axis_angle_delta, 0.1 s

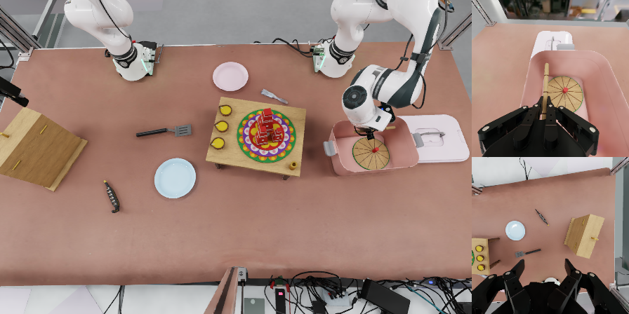R 515 -578 514, 0 3 -100, -12 -99 -3, 89. L 423 574 135, -8 56 -82, 99 12 -2, 12. Camera 869 35 1046, -34 -2 -94, 0 100 -2

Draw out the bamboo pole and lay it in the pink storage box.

left position: 2.1 0.1 -4.2; rotation: 0.36 -0.61 -0.71 2.0; gripper: 0.0
